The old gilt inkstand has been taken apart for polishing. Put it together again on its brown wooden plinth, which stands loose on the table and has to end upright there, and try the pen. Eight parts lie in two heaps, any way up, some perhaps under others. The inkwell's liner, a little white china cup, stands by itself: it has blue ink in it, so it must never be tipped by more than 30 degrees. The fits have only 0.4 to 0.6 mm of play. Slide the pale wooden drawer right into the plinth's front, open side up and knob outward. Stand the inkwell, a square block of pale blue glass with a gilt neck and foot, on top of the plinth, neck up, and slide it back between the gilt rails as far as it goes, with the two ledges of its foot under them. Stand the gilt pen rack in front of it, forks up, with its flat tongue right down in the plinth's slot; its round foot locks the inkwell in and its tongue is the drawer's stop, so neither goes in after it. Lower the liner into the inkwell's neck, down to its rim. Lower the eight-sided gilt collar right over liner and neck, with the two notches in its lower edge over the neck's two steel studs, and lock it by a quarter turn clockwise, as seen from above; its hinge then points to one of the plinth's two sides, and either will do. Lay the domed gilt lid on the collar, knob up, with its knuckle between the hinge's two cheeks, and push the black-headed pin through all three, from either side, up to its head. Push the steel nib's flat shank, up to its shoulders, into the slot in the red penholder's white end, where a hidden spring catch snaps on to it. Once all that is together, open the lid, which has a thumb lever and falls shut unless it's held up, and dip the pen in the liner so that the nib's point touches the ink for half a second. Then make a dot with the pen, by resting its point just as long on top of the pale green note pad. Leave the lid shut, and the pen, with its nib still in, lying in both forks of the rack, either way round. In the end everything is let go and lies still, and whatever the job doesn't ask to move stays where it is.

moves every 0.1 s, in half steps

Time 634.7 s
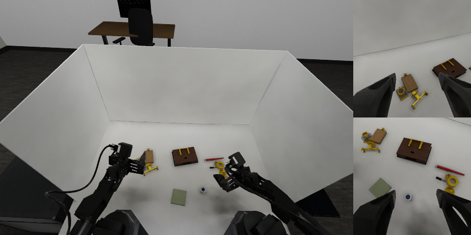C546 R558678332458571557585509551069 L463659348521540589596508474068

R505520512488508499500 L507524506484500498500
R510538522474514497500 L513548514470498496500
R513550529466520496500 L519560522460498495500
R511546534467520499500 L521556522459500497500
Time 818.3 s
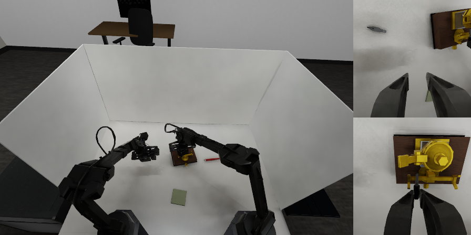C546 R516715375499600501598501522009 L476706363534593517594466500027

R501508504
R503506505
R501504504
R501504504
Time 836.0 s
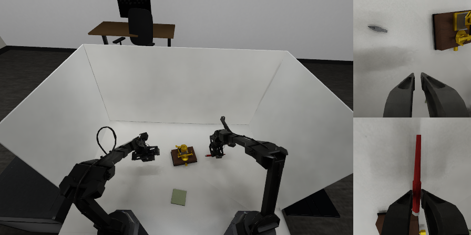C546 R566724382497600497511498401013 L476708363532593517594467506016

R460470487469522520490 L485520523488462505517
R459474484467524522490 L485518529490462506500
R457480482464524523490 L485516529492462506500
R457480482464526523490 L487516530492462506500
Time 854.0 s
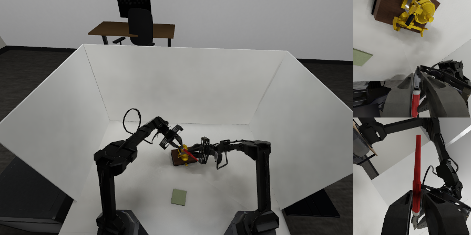C546 R523680359411469466508417555013 L516690373559579484567462563010

L489504516
L489506516
L489504516
L488504513
L488502513
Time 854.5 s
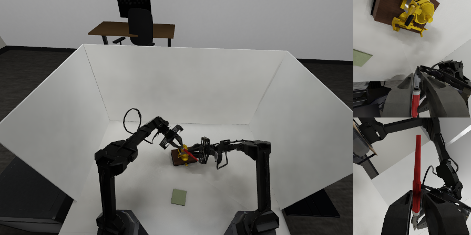C546 R523680359411470467508417555013 L516690374560579484568462563010

L488504511
L488502511
L488500511
L489500509
L492500506
L492500506
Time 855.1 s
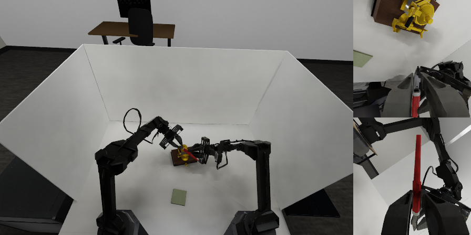C546 R523680359411470467508417555013 L516690374559579484568462563010

L493500504
L495498503
hold
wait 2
L503496497501500502491
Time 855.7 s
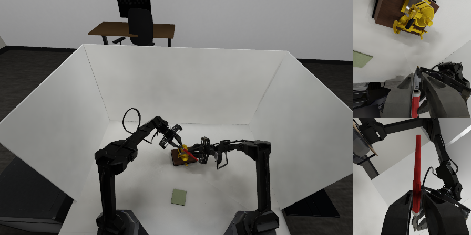C546 R523680359411470466507417555013 L515690375559579485567462563010

L505496491
L507494491
L507494491
L507494491
L507494491
L507494491
L507494491
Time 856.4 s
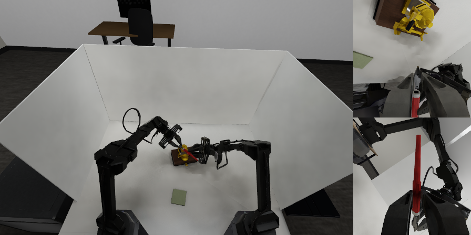C546 R523680359411470466507417555013 L515690375559580485567462564010

L506494493
L506496493
L504500495
hold
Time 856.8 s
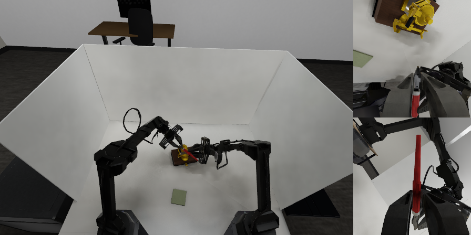C546 R523680359411470466507417555013 L516690374558580485568462563010

hold
hold
L498500499501498498491
L496500501
hold
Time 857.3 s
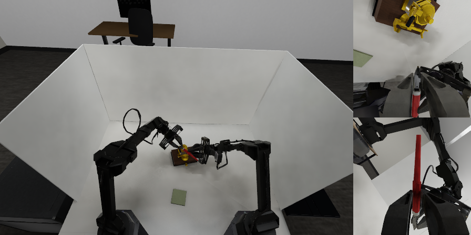C546 R523680359411470466507417555013 L516690374559579485567462564010

L497500503
L498498501
L500498500
L501498498
L503498497
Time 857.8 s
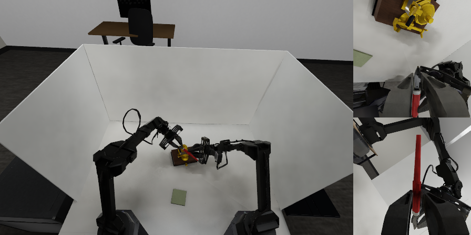C546 R523680359411470466507417555013 L516690373559579486567462564010

L501500498
L501498498
L504498495
L504496493
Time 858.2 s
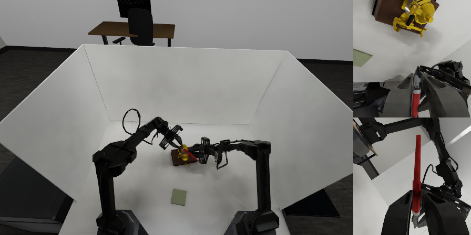C546 R523680359411470466507417555013 L516689373559579486567462564010

L504498495
L503498497
L505498497
L503500497
L505498497
L505500497
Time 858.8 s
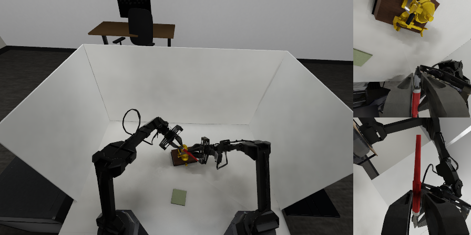C546 R523680359411470466507417555013 L516689373559579486567462564010

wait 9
L501496496
L505494491
L505494489
L506492487
L506494487
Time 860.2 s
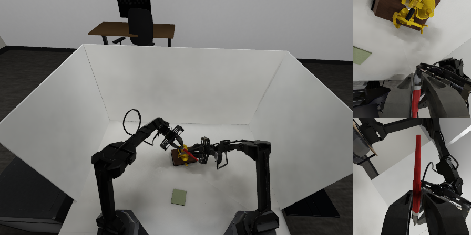C546 R523680359411470466508417555013 L517688371559579486567462564010

L506494487
L505496491
L502498494
L501498496
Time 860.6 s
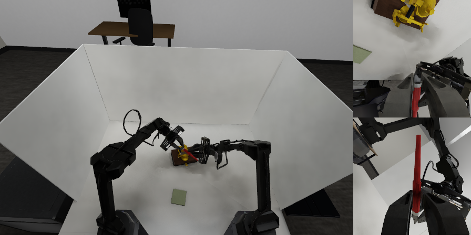C546 R523680359411469466507417555013 L517688370559579486566462564010

L502498494
L503498497
L501498496
L503498497
L501498496
hold
hold
hold
L503498497
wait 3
L501500498
L501498498500500500514
L501500498499500502507
hold
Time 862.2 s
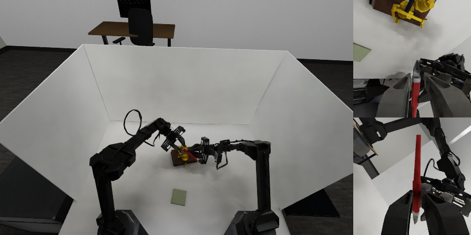C546 R523681359411470466507417555013 L519686368559579485567461563018

L490508507
L485506515
L488506511
L489506509
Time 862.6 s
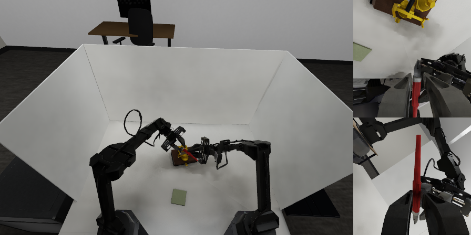C546 R523681359411470466507417555013 L519686368559579485568462563017

L485494510
L480484511
L470460512
L458440515
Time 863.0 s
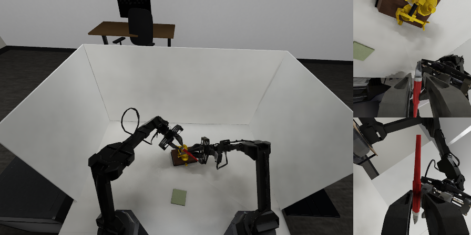C546 R523680359411470466507417555013 L514684370558580485567463564017

L465444513
L475488528514504510500
L489532540521510522500
L496534536517510519500
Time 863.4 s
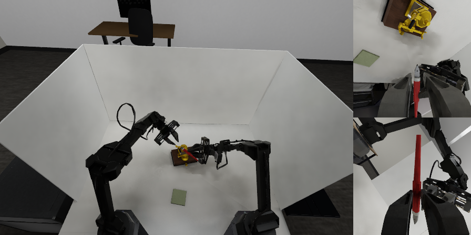C546 R523680359411470466507417555013 L509682375552585490571464561017

R530500504 L505548533515514521500
R560498509 L508558538518516524500
R566500510 L508554531517514521500
R541500508526510510490 L507558535519514522483
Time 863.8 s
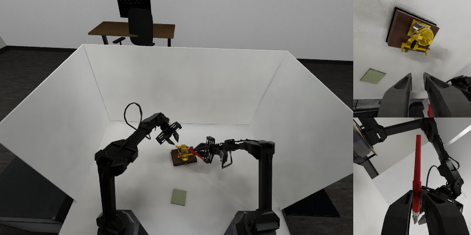C546 R531680360411469467509416553013 L508691381540591495579469553011

R515500500553516519490 L507564541522514525483
R500500494549514518490 L507556535519512522495
R497500495566520525490 L507558525514512516500
R497500497590530534490 L506566523511510513500
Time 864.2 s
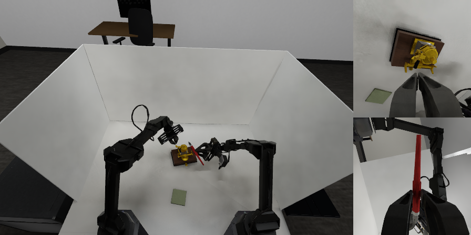C546 R532681360411470467527405514013 L508702387529596502585474546000

R499500498605534540490 L509548513508508509500
R497498497609536541490 L509524505505506505500
R497498497609536541490 L509508498
R497498497609536541490 L509506496
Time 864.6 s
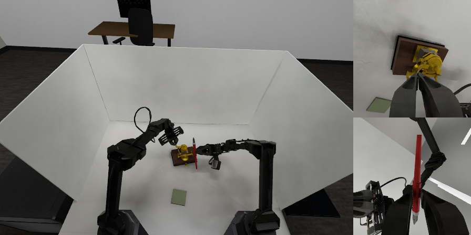C546 R532681361411470467545431443013 L507706389526597504586475544000

R497500497609536541490 L509504496
R497500495609536541490 L509502496
R497498497609536541490 L509500498
R497498497609536541490 L505502497
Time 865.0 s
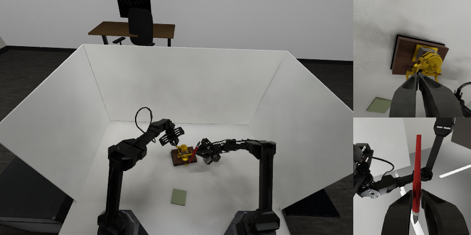C546 R532681361411470467535499406013 L508707388525597504587476543000

R497498495609536541490
R499500498611536542490
R497500495611536542490
R497498495609536541490
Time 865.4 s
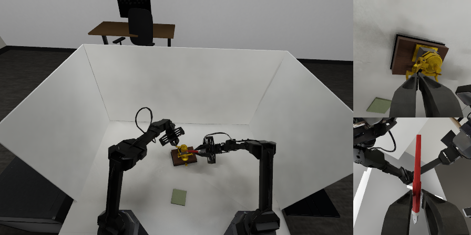C546 R532680361411470467504568426013 L509707388525597504587475543000

R499500498609536541490
R499500498611536542490
R497500497611538542490
R499498498611538542490
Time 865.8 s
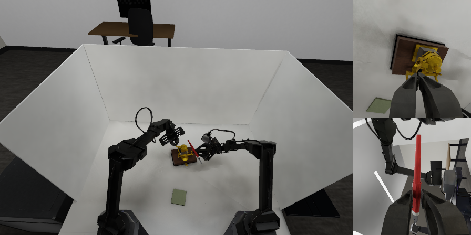C546 R532680361411470467471595491013 L509707388525597504587475543000

R497498495613536542490
R497500497611536542490
R497500497599534539490
R499498498590530534490
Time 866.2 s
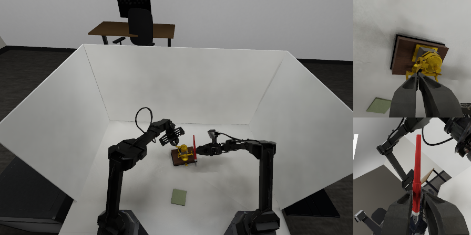C546 R532680361411469467455568558013 L509707388525597504587475543000

R500510523560530517490
R500520550533534501490
R504528568520538495490
R507532577519540493490
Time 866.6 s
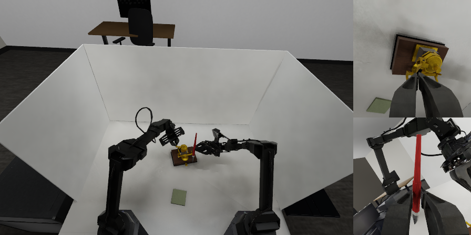C546 R532682368406473479467552579013 L509707388525597504587475543000

R505532576517538492490
R505534576517540492490
R505534576517540492490
R505534576515538492490
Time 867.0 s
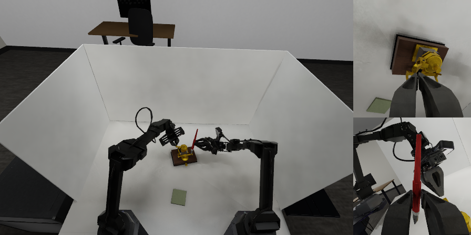C546 R533687381402479499489545589013 L509707388525597504587475543000

R504524551510526494490
R503520547510524494490
R503520547512524495490
R505520547512524495490
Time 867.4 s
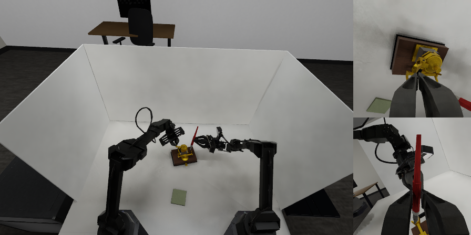C546 R534691389403481512504540592013 L509707388525597504587475543000

R503516532507516496490
R503514528507512498490
R503514528507512498490
R501514525507512498490
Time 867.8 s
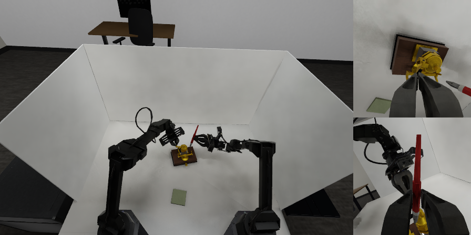C546 R534692393404482519511537592013 L509707388525597504587475543000

R502512521507512496490
R502510521505510495490
R500510521505510497490
R500510521505510497490
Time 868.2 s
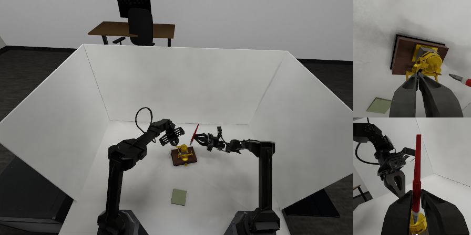C546 R535694397405483525517536592013 L509707388525597504587475543000

R499508516507508498490
R497506510505504497490
R497506503
R497504503
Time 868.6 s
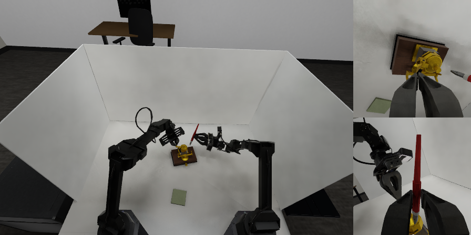C546 R535694398405483527520535592013 L509707388525597504587475543000

R496504501
R497504503
R498504501
hold
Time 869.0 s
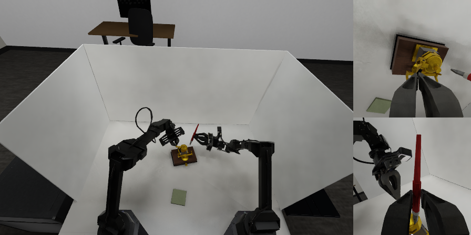C546 R535695399405483527520534592013 L509707388525597504587475543000

hold
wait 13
L498510501
L497520503501498498500
L493526502
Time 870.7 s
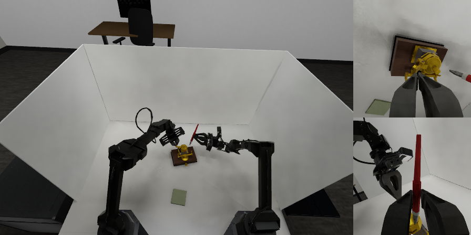C546 R535695398405483527520533592013 L509708389526596505587474542000

L488532499
L487534496
L483534495
L484532498
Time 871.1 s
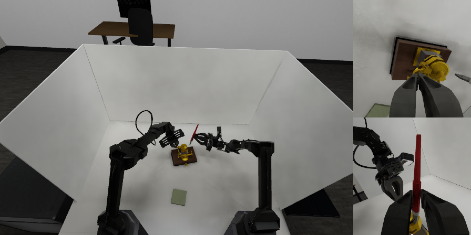C546 R535695398405483527520533592013 L509712388527596505587474542000

L486530498
L488526499
L488526499
L488524497
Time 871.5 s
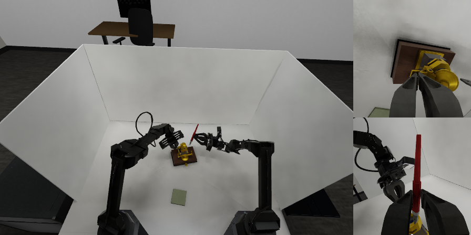C546 R535695398405483527520533592013 L508715389527596505587474542000

L488526497
L488520497
L488514499
L488510499
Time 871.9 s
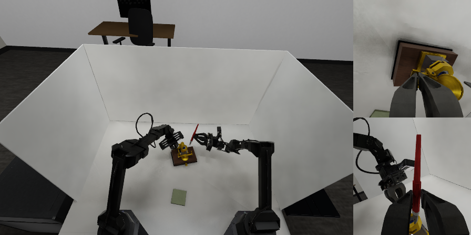C546 R535695398405483527520533592013 L508717389527596505587474542000

L490508499
L490508497
L492506498
L494506498
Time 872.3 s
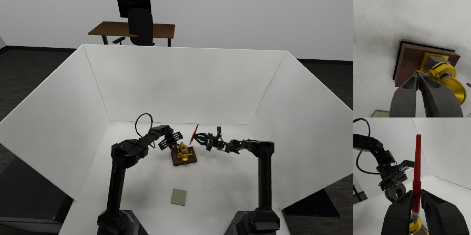C546 R535695398405483527520533592013 L507718388526596505587474543000

L498504499
hold
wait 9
R484502498
R471502494501500502490
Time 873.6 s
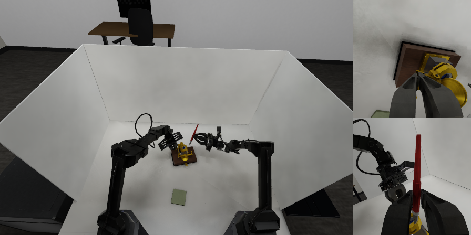C546 R534695399405483527521533592013 L507718388526596504587474543000

R457504492
R451508488
R465512492502502501490
R475516493
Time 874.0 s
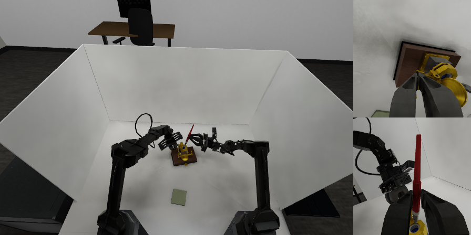C546 R527695397405481527520532593013 L507718388526596504587474543000

R488520492
R494522492
R496524493
R494524490
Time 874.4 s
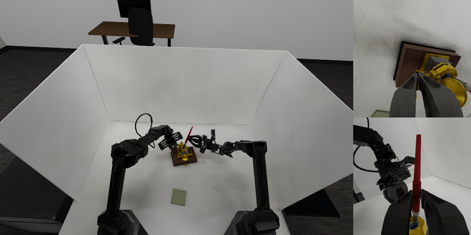C546 R526699397406482528521532592013 L507718388526596504587474543000

R494518492
R493516490
R493518490
R493518490
